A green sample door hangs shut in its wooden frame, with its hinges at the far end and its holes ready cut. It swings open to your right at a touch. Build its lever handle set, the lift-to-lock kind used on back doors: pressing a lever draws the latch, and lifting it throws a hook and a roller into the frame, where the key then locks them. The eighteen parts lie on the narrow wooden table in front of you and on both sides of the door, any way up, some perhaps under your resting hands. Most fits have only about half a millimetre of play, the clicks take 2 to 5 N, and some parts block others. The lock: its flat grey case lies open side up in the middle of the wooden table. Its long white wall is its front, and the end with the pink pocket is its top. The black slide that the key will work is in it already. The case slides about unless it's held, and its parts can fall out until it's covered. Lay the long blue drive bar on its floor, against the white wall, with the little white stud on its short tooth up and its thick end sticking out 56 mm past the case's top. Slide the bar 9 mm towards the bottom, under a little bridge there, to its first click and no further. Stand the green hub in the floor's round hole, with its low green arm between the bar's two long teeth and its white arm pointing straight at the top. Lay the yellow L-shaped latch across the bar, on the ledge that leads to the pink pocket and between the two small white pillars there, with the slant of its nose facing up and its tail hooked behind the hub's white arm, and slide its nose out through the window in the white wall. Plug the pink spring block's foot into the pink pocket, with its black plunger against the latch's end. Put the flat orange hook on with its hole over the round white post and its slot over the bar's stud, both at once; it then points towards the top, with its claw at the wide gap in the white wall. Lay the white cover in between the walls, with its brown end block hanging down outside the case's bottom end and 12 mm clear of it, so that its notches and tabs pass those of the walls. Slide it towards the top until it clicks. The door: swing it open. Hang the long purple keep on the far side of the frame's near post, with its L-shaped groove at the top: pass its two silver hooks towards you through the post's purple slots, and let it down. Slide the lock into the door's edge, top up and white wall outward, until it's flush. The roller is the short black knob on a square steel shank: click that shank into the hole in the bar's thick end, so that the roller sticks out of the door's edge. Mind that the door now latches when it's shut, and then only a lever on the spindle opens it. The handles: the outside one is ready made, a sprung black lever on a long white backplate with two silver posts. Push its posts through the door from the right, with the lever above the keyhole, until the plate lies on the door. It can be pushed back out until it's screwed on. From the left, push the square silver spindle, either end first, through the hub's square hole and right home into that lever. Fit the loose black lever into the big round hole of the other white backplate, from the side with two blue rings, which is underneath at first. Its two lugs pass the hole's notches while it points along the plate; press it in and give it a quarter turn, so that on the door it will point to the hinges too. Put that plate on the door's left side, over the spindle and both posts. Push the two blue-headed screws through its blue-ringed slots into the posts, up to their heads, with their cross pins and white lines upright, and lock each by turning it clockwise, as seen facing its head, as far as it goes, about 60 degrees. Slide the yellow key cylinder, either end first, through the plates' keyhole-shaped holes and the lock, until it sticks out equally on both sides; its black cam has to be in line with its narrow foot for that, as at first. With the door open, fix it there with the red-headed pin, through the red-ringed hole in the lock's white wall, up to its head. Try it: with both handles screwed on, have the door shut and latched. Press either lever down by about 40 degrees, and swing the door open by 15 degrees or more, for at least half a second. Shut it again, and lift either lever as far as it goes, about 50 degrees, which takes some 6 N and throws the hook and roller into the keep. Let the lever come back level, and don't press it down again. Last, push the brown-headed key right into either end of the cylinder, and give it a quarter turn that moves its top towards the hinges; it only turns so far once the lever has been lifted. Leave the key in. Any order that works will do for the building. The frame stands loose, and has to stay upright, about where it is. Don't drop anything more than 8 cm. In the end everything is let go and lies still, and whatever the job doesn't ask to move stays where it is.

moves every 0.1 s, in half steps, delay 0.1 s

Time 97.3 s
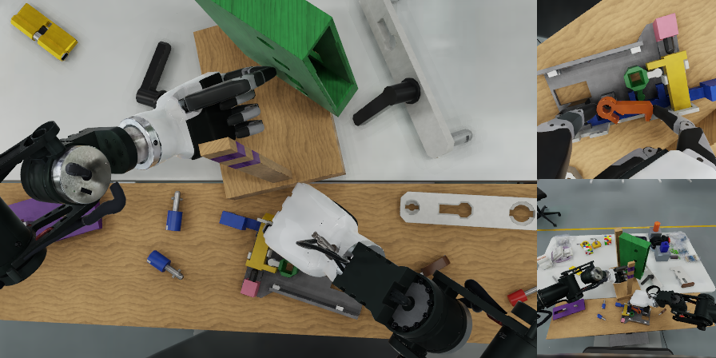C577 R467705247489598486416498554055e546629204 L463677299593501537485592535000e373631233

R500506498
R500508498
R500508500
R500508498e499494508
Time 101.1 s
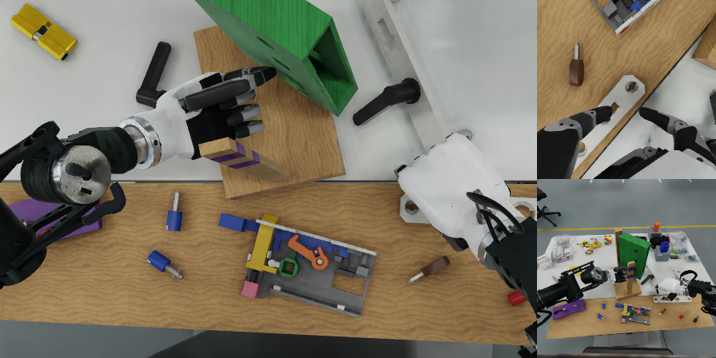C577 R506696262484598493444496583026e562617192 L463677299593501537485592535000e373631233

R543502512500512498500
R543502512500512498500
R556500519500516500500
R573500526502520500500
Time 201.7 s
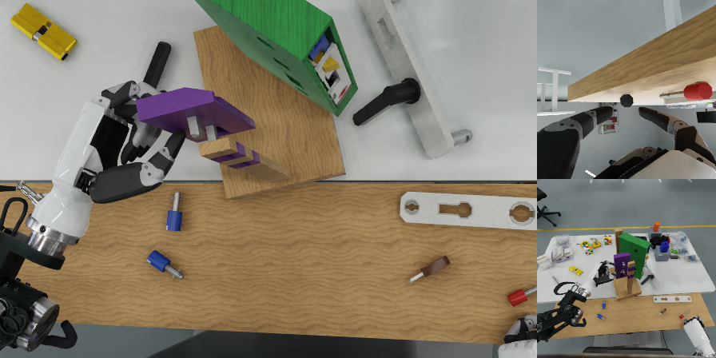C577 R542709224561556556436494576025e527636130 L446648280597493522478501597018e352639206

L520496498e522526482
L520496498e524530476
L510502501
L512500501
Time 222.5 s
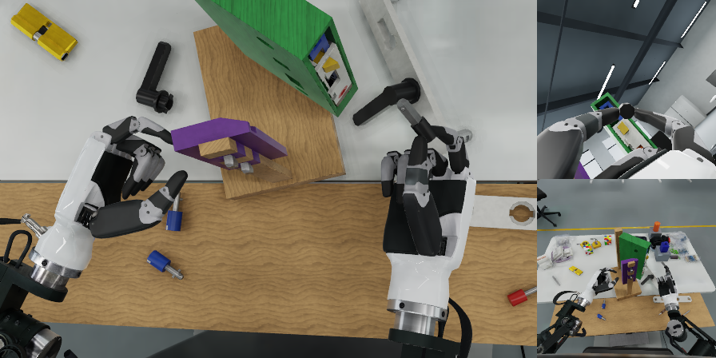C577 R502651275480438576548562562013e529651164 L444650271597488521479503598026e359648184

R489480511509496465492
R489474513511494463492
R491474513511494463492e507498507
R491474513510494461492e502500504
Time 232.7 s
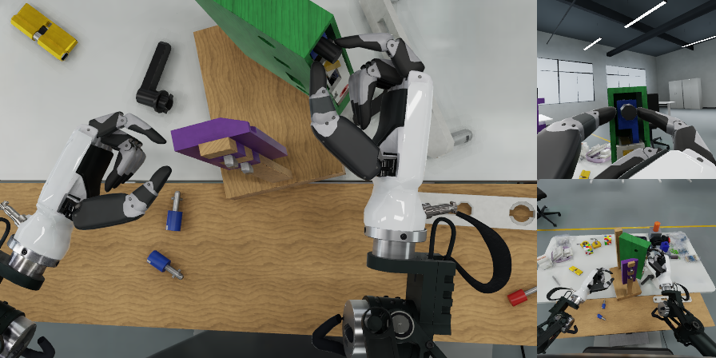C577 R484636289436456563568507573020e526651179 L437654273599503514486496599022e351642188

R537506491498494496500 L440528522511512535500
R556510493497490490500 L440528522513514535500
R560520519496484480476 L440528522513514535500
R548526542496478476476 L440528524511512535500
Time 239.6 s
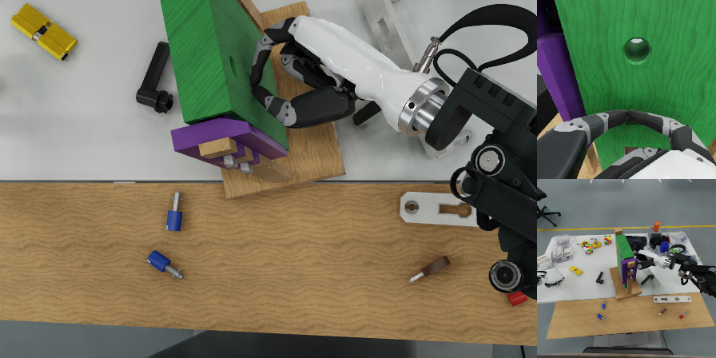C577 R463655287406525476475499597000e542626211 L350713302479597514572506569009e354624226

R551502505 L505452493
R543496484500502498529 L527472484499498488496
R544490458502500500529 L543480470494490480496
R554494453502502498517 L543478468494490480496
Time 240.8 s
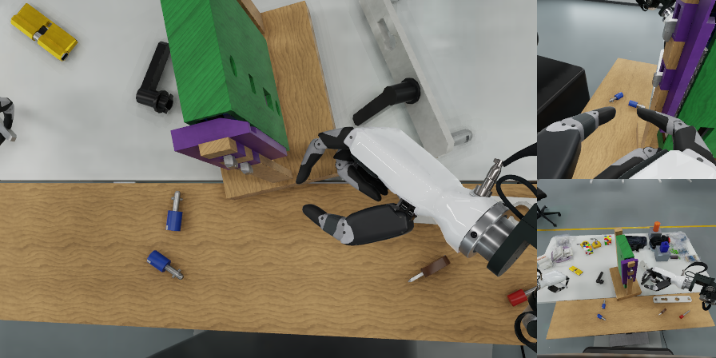C577 R473659259407531481478493597021e558625188 L373698285516599503554489583009e335610211

R469528443502502498500 L543488466494490480496
R463530449 L545486468496490478496
R456532454502502498500 L545486466494488478496
R454530458e487520489 L543486466494490478496
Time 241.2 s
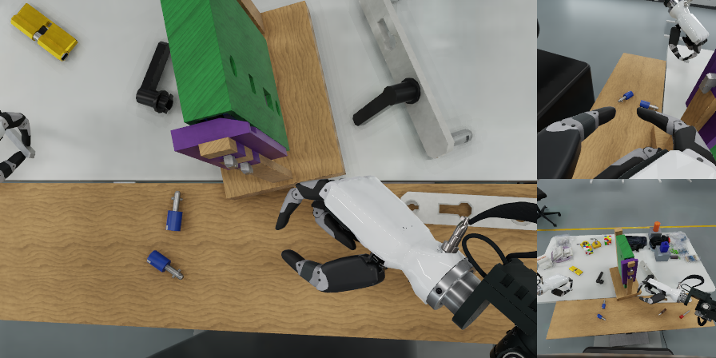C577 R465666249408535483479492597021e557629183 L382695278531595500544485589009e333609207

R449528469502502500500 L545484468496490478496
R444530481 L545486468494488478496
R440528481502502502500 L545486468494488478496
R441532489502502500500 L543486468494488480496
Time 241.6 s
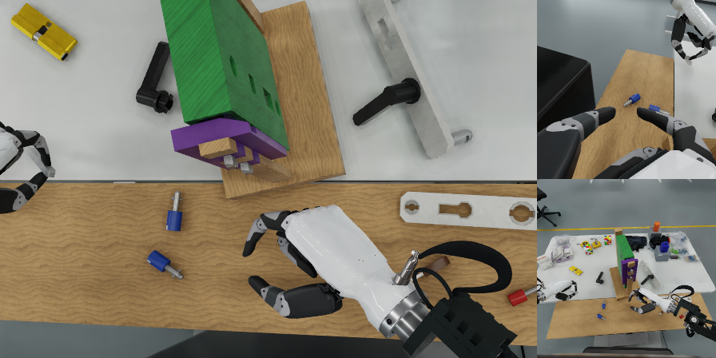C577 R455673243408536484479490597021e552635183 L391691272546589500533483593009e332609204

R437534496 L545486466494490478496
R438530500502502500500 L545486466496490478496
R435526496 L547486464494488478496
R433524494 L555484461494486474496
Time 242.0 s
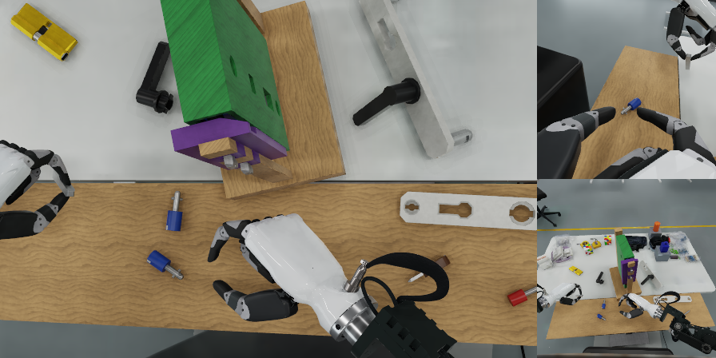C577 R443680242409538485480489597021e543642184 L400688265559581501522482596009e331610201

R445520495 L545486470494490478496
R472508497 L545486466494490478496
R492500499 L553482463494486474496
L545488466494490478496
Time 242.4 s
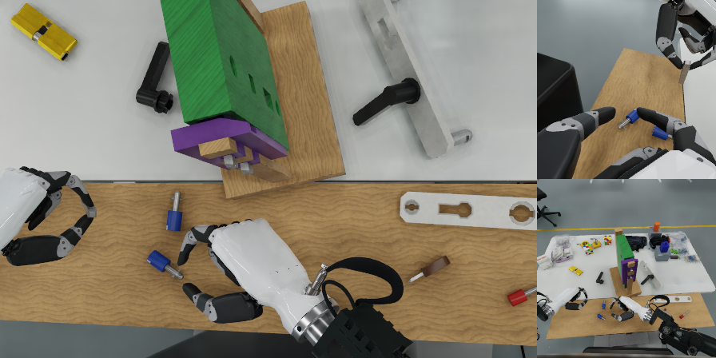C577 R436683242408537485480489597021e537645186 L410685258572569504510484598009e332614198

L543488466494490480496e507534463
L551486463494486476496e510544451
L543488468494488478496
L541488468494488478496
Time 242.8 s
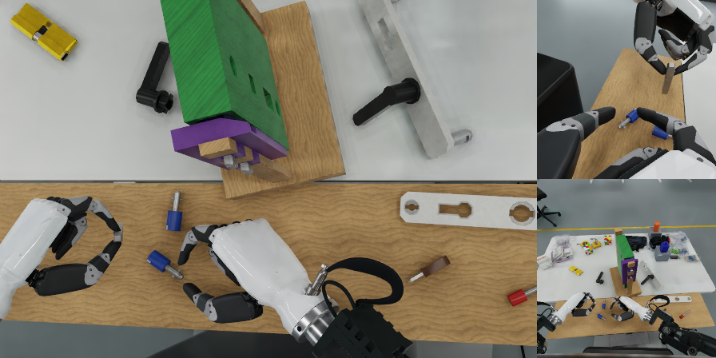C577 R436683242408537485480489597021e537645185 L418682251581558507500487599009e334621191

L543484470494488478496
L543488466494490480496e521540446
L524492482497494488496e517532446
L515496487497494490496
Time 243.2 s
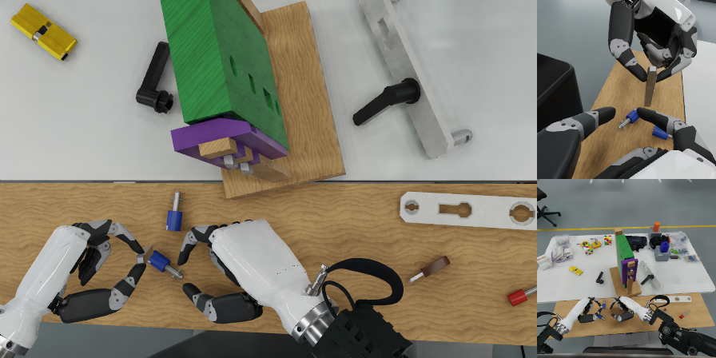C577 R436683241408537485480489597021e537645185 L426680246587548511492492599009e337627184

L519492488499494490496
L523492486499494490496
L519494486497496492496e522522454
L515494489497496492496e523520448
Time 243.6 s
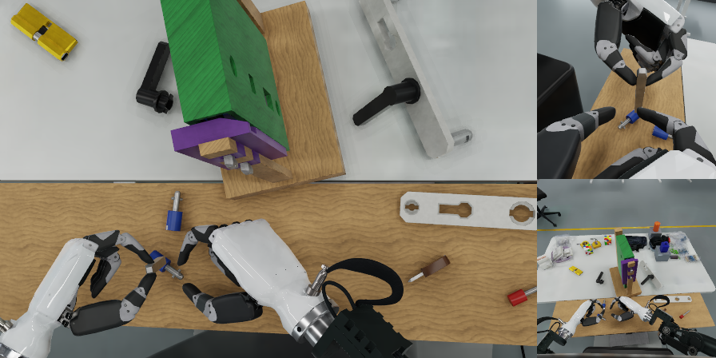C577 R436683241408537485480489597021e537645185 L430679243589543513489494599009e339630179

L508494495499494494496
L510496495499498494496
Re503496510 L510494495e519512466
Re503496510 L509496493500498496496e524512456
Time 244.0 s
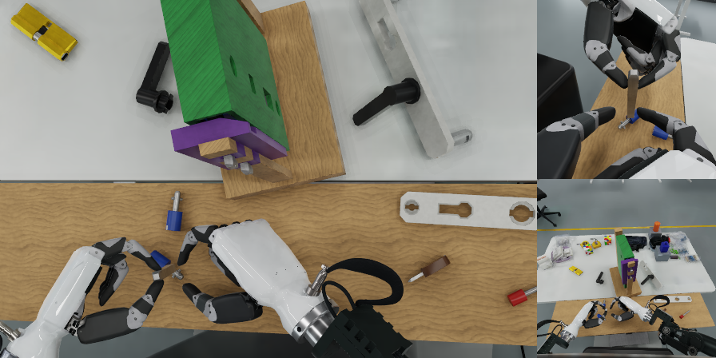C577 R435683241408537485480490598021e537645186 L432678241591540514487495599009e343633172

R500498504 L506496495499494494496
R500500502 L504498498
hold
hold
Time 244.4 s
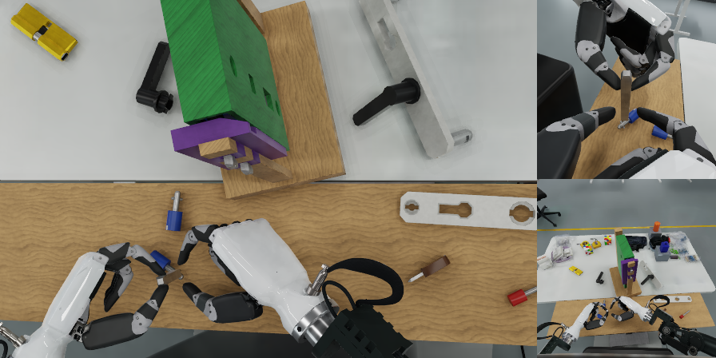C577 R436683242408537485480489597021e538645186 L432678241591538516484497599009e345634168

hold
hold
hold
R492504499502500502500
R484506497
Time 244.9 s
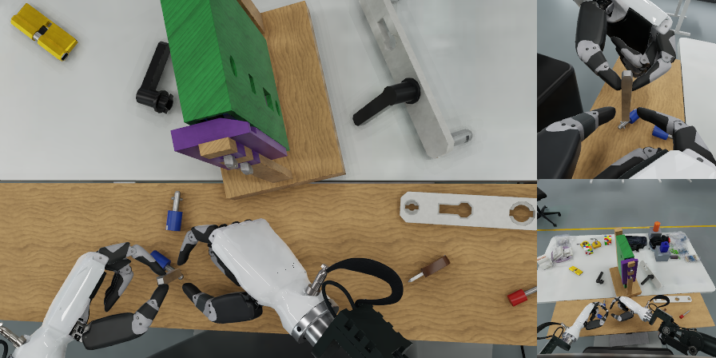C577 R435683242408537486480488597021e537645186 L432677241591538516484496599009e345634167

R482506496500502504500
R486504495
R487506493500500502500
R488504495502500502500
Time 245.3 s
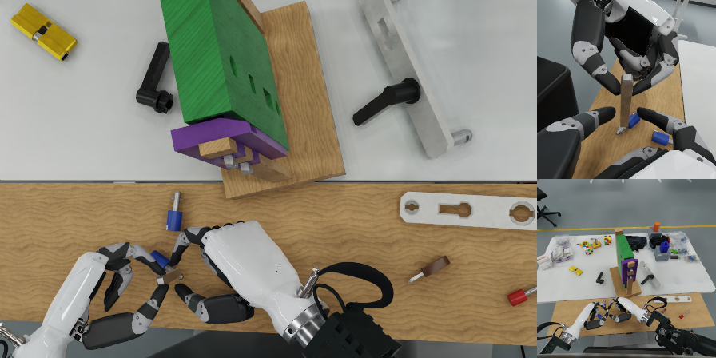C577 R432684241407535487481487597021e535647186 L432677241591538516484496599009e345634167

R488504497
R490504497500502504500
R492504497500502502484
R494504497498500500484e497500508
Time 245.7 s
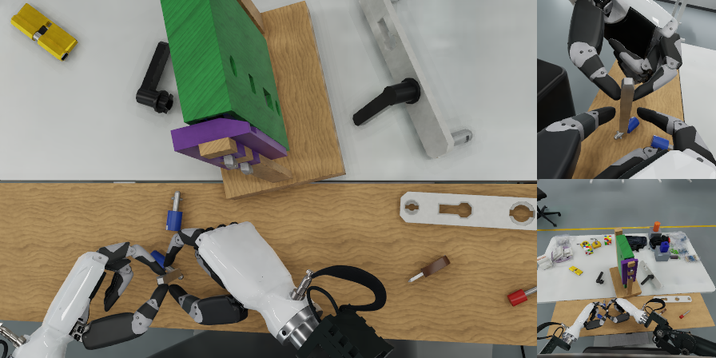C577 R430685241407534488482486597019e533647186 L432677241591538516484496599009e345634167

R496500498500500500485e501498510
R498498500502500500493
R500500500500500500495
R500500500500498500495
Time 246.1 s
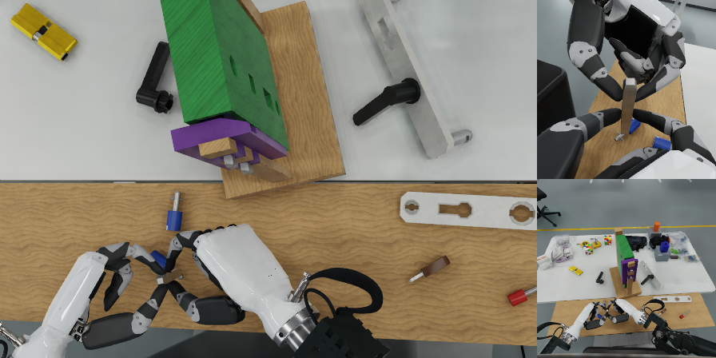C577 R430685241407534488482486597010e533647187 L432677241591538516484496599009e345634167

R500500500500498500495
hold
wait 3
L500500500500500500524
L500500500500500500524
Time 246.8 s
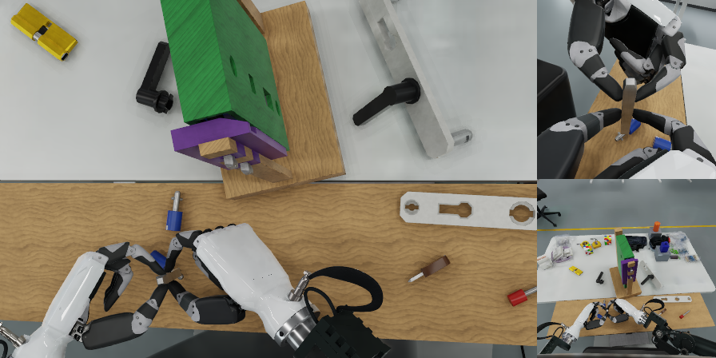C577 R430685240407534487482486597010e533647187 L432677241591538516484496599011e345634167

L500500500500500500512
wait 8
L498498500
L494496501
L488494499
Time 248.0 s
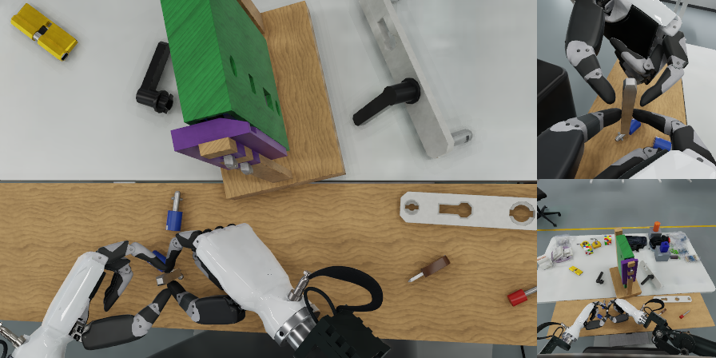C577 R430685240407534487481486597010e533647187 L432677241591538516484496599021e345633167

L484492495e502490474
L463480493500500498500e491472467
L443470493499498494500
L461480495
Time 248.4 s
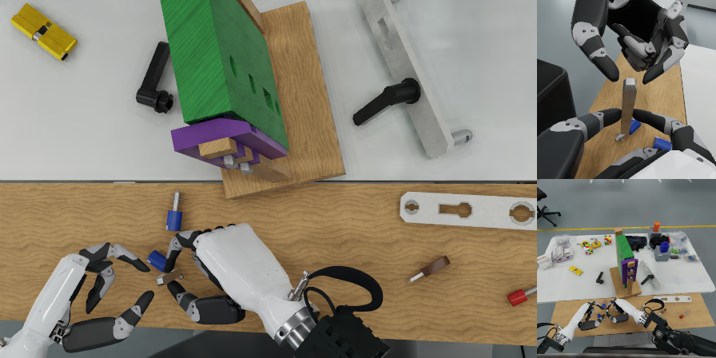C577 R430685240407534487481486597010e533647187 L424673240592535517483496599021e343629163

R493472507493502511495 L476482500499500486500
R487442515486504521495 L474472506497500472500
R485448509490502517495 L474482506498498482500e497490490
R485450507490502517495e501494514 L479484508498498482500e501496490
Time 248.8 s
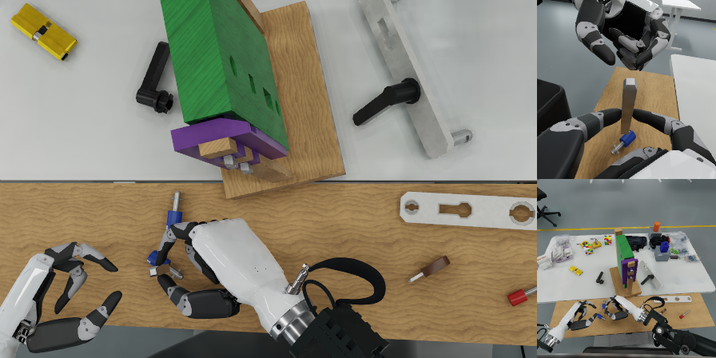C577 R429678243404524488485492599009e533647188 L420669241596524517483500599021e340624163

R483438512486502523495e499496516 L479476510495498472500
R487448511492500519495 L483484508498498480500
R485448511490500519495 L483484508498498480500
R481436514486502523495 L479476510497498472500
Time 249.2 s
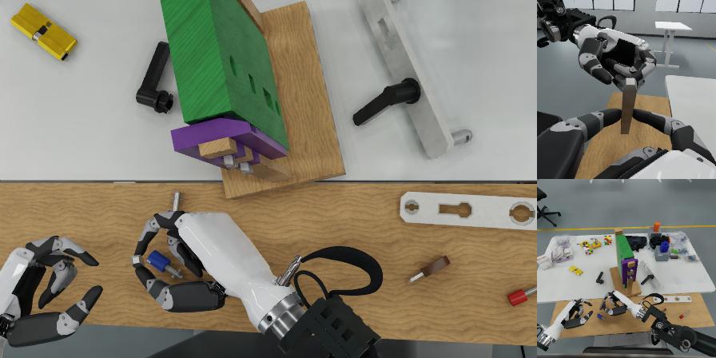C577 R426667246401509488488500599009e532647189 L416664243598506518482506598021e340624162

R485446507490502517495 L483482508498500480500
R484448505490500517495 L483484510498498480500
R483436512486502523495e491498515 L479476512498498474500
R483448508490502519495e493496517 L485482509498498480500
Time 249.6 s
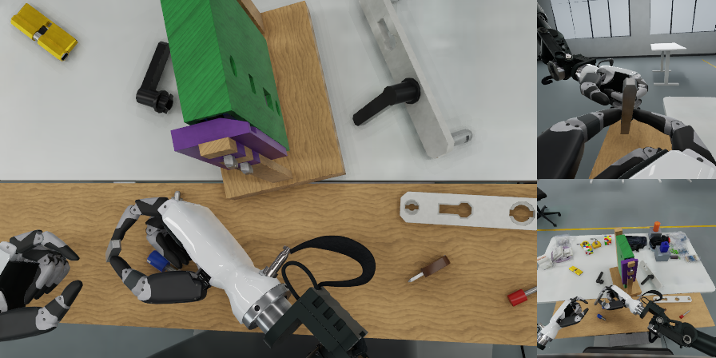C577 R424656249401493490490509599009e530647190 L411660245598488519482511598021e341625161

R485446509491502517495 L485480509500498480500e520516482
R483436514486502523495 L481474510497498472500e526522480
R485446509490500519495 L481482510498496478500
R482446506490500519495 L481482510498498480500
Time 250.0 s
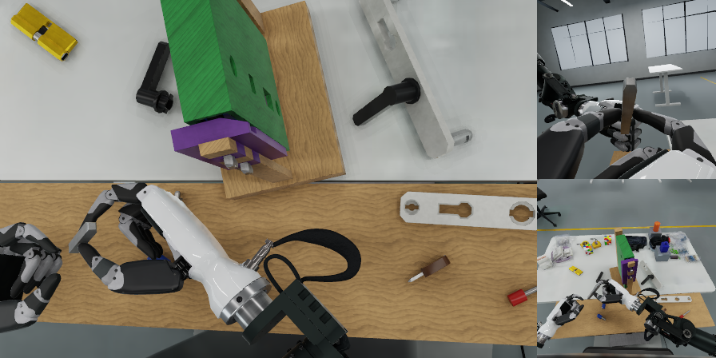C577 R421646252402479493490515598009e528647192 L408656246594473520483515597021e344628159

R483438512488502521495 L481478510498498474500
R483446508490502519495e488494523 L485482509498498480500e527520484
R490472501495500509495e500490524 L483478510498498476500e534526479
R498488500 L475474512497496472500
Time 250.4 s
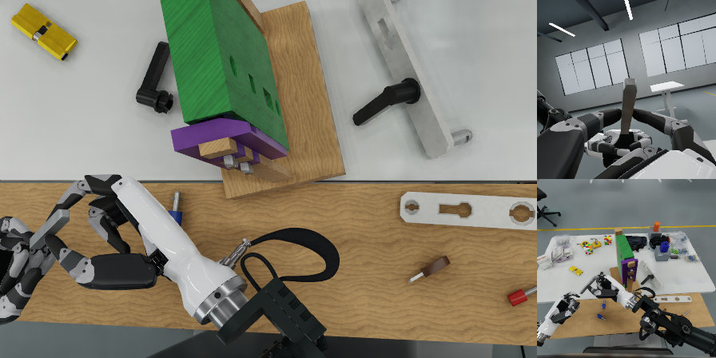C577 R419637254405468497489521597009e525647194 L404651248588457521486520597021e347631158

L483484508498498480500
L501486506501498490500e527518487
L509484507499498492500e534520481
Re508490517 L509482507499498492500
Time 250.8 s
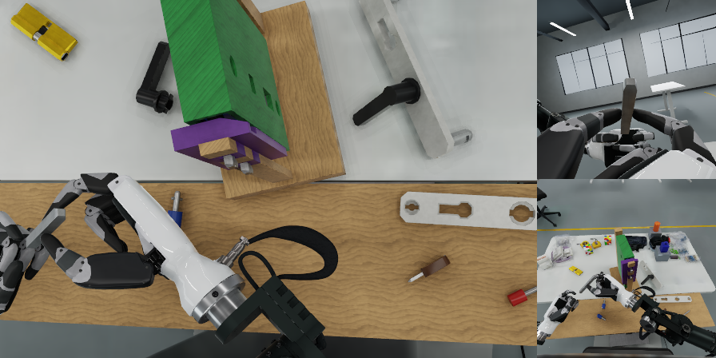C577 R419637254405469497489521597009e526647196 L403648250582448523487522597021e351634156

Re510488519 L507486505
R502496502 L506490503500500496500
L506490503e523512490
L506490503500500496500e529514487
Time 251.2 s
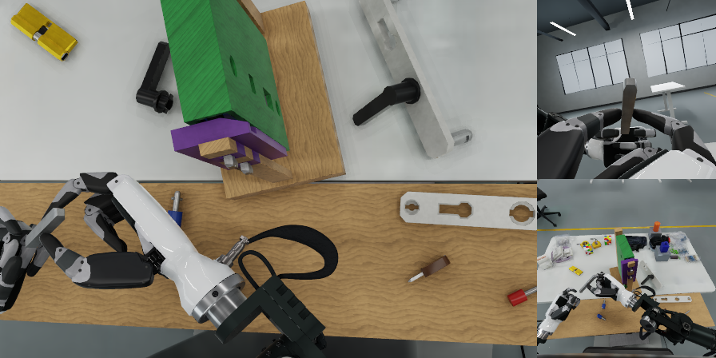C577 R419636254405469496489521597009e527645198 L405646251581446523488523597021e354636155

L503488506
Re506490518 L504492504500500496500
Re505490516 L502496502
R500498504
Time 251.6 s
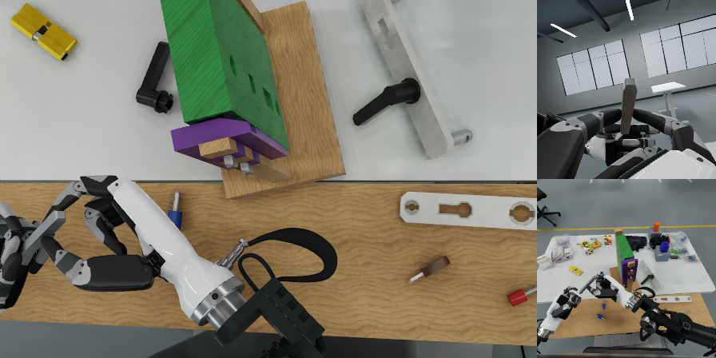C577 R419636254405468496489521597009e527645199 L406644252580444524488523596021e357637154

hold
hold
hold
hold
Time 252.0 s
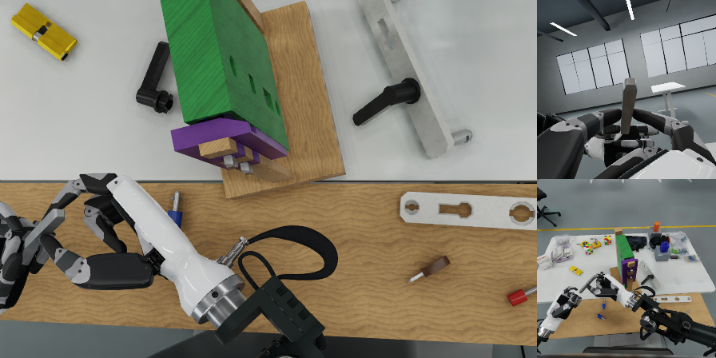C577 R419636254405468496489521597009e527644199 L406644252580444524488523596021e357637154

hold
L510496501500496498500
L518492502500492498500
L518490500500494498500
